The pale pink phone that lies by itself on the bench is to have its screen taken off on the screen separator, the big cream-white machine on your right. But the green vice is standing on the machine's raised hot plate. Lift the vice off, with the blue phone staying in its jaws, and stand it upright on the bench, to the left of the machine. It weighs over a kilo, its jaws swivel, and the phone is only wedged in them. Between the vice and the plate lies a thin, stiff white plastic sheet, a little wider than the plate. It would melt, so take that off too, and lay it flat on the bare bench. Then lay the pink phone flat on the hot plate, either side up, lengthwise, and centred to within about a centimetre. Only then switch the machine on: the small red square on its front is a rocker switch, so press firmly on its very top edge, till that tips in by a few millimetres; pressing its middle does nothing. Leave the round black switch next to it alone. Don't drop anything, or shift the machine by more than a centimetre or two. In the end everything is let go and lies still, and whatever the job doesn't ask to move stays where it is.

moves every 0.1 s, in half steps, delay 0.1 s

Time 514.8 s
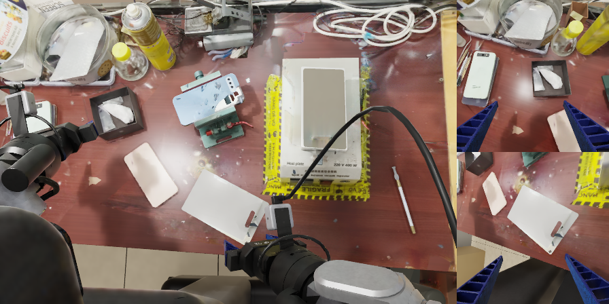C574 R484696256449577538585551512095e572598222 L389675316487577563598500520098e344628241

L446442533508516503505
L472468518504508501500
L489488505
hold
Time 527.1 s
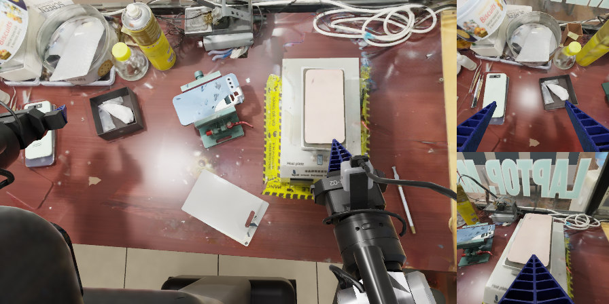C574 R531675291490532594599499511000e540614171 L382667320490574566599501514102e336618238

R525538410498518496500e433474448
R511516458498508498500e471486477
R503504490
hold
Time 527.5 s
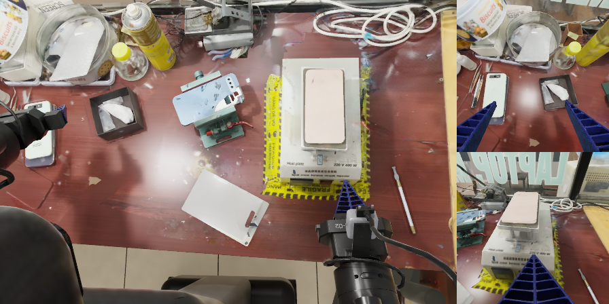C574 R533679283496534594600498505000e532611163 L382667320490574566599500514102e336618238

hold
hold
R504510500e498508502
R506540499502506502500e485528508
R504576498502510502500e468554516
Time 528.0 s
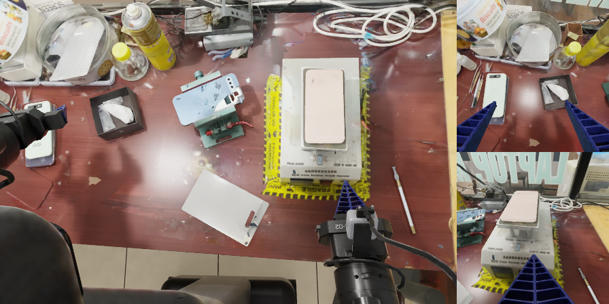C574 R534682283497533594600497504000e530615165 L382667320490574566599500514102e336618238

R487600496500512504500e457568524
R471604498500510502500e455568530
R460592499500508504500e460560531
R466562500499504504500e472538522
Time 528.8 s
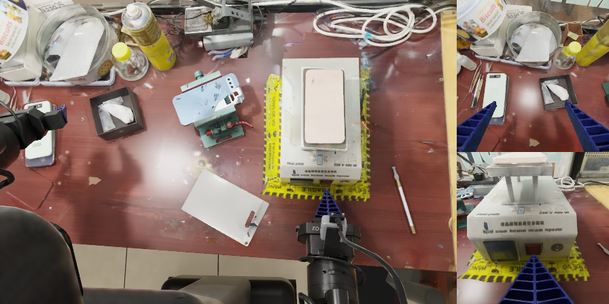C574 R528704282504533594600500496000e520629171 L382667320490574566599500514102e336618238

hold
R499500504
R499500508
R499500510
R501498508
R503498506
R503498508
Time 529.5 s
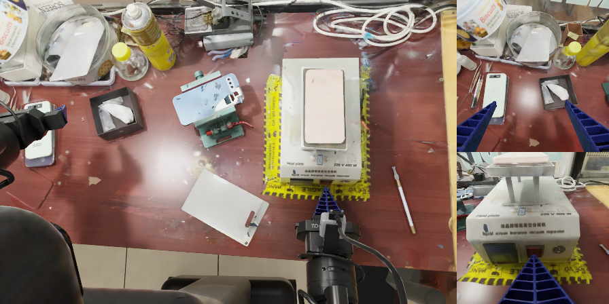C574 R527704283504533594600500496000e520629171 L382667320490574566599500514102e336618238

R501498508
R501498508
R501498508
R503498510
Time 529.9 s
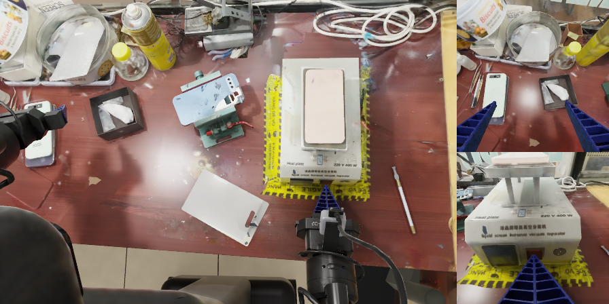C574 R527704285504533594600500496000e520630172 L382667320490574566599500514102e336618238

R503498508
R503498508
R501498508
R501496508
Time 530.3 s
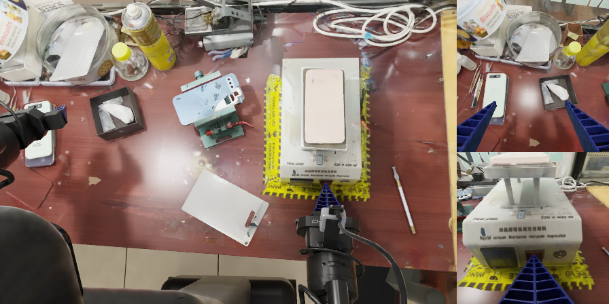C574 R528704286504533594600500496000e520630172 L382667320490574566599500514102e336618238

R501496508
R501496510
R501498510
R500500500
hold
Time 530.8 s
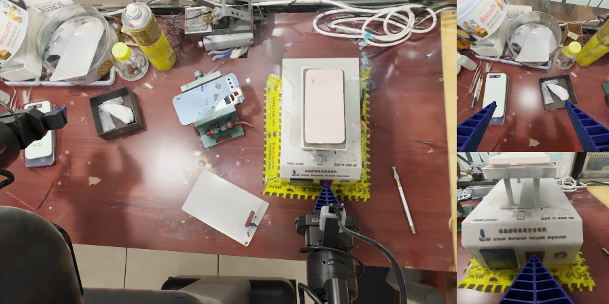C574 R528704286504533594600500496000e520630172 L382667320490574566599500514102e336618238

hold
hold
R499500490
R500498480
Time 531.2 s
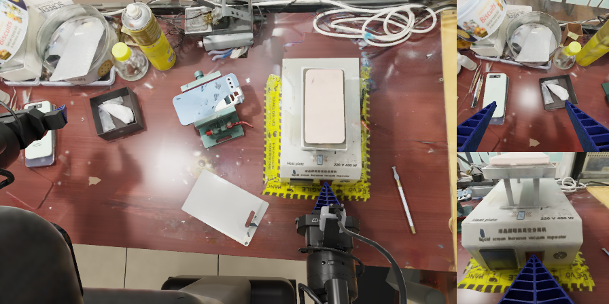C574 R527704285504532595600500496000e520629171 L382667320490574566599500514102e336618238

R500490470498500500528
R500478468498500500528
R498466470498500500540
R498464468500500500536
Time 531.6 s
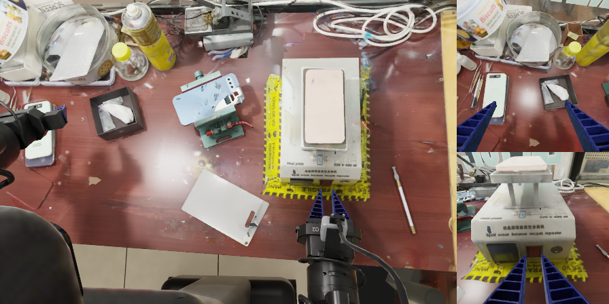C574 R527700280504533594600500496035e520625168 L382667320490574566599500514102e336618238

R501466472500500500540
R501470474498500500539
R500480486500500500525
R501494494500500500511
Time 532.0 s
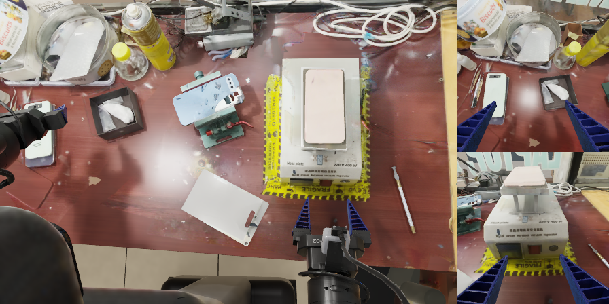C574 R527694276504533594600500496088e520620164 L382667320490574566599500514102e336618238

hold
hold
hold
hold
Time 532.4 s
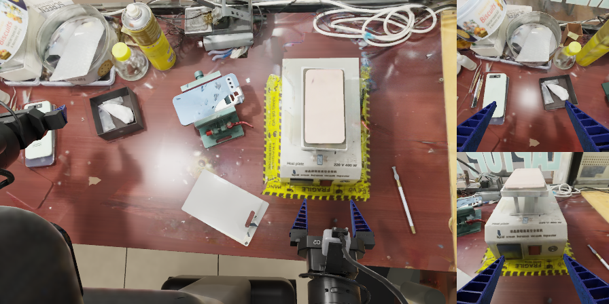C574 R527694276504533594600500496090e520619163 L382667320490574566599500514102e336618238

hold
hold
hold
hold
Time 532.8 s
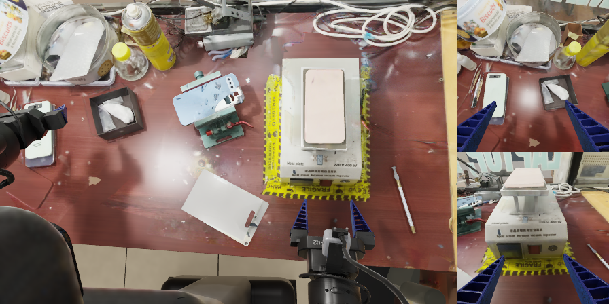C574 R527694275504533594600500496090e520619163 L382667320490574566599500514102e336618238

hold
hold
hold
hold
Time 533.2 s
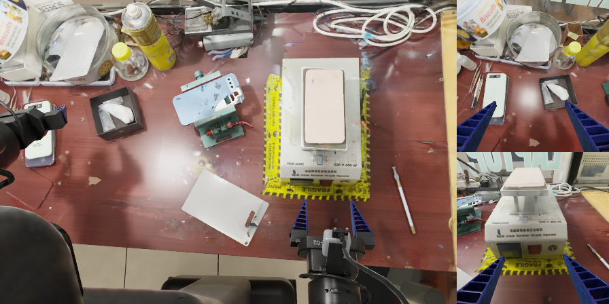C574 R527694275504533594600500496090e520619163 L382667320490574566599500514102e336618238

hold
hold
hold
hold
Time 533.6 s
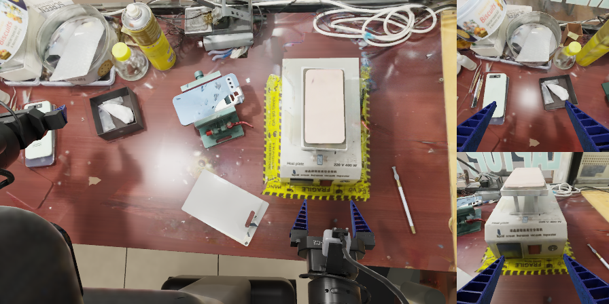C574 R527694275504533594600500496090e520619163 L382667320490574566599500514102e336618238

done
